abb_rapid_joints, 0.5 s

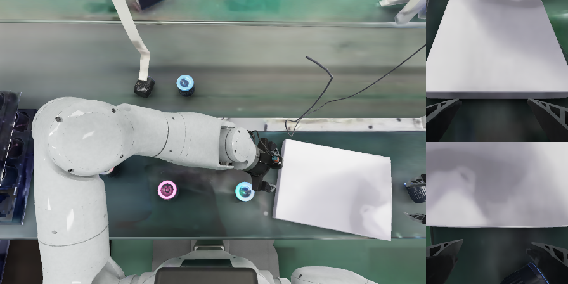R joints -89 26 35 -74 48 -42 60, 196 -588 83, 6 34 -94, 98 -19 0, 78. L joints 151 91 -135 -104 -101 2 -12, 274 -195 79, -12 -63 -77, -98 19 0, 79. Camera 150 -7 847, 27 0 -96, 1 -100 0
T_ROB_R: MoveAbsJ [-89.5,26.0,35.3,-74.3,48.5,-42.2,59.5], vmax, fine, tool0;
T_ROB_R: g_MoveTo 77.6;
T_ROB_L: MoveAbsJ [150.9,91.5,-134.9,-103.9,-101.4,2.0,-12.5], vmax, fine, tool0;
T_ROB_L: g_MoveTo 78.8;

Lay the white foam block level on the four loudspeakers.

T_ROB_R: MoveAbsJ [-89.0,24.6,34.9,-74.7,46.5,-41.3,57.9], vmax, fine, tool0;
T_ROB_R: g_MoveTo 78.8;
T_ROB_L: MoveAbsJ [152.6,92.5,-134.2,-102.9,-100.7,1.3,-11.7], vmax, fine, tool0;
